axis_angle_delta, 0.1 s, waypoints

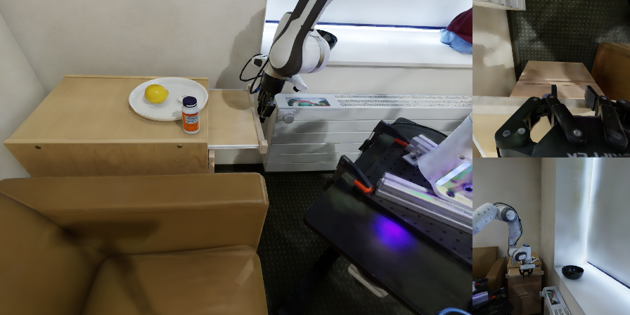R 545 33 -11, 9 15 -98, -79 62 2, 44. Camera 102 619 503, 48 -51 -71, -68 -73 6

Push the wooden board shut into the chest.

position: 3.0 3.2 -0.4; rotation: -0.87 -0.39 -0.30 4.1; gripper: 4.4
